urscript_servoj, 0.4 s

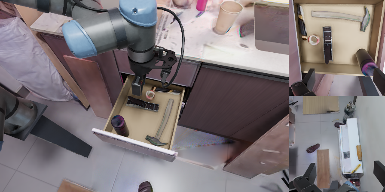R joints -50 -66 -48 -135 72 36, 264 -330 1011, 47 -1 -88, -1 -100 0, 88. L joints -52 -102 -109 -59 95 35, 483 504 412, -4 7 -100, 4 -100 -7, 87. Camera 610 197 898, -19 46 -87, 95 30 -5
servoj([-0.8741, -1.1473, -0.8308, -2.3524, 1.2643, 0.6268]) # right
rq_move(0) # right
servoj([-0.9090, -1.7782, -1.8995, -1.0258, 1.6520, 0.6100]) # left
rq_move(1) # left

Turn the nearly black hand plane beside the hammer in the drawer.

servoj([-0.8685, -2.2293, -1.9154, -0.6407, 1.8105, 0.6065]) # left
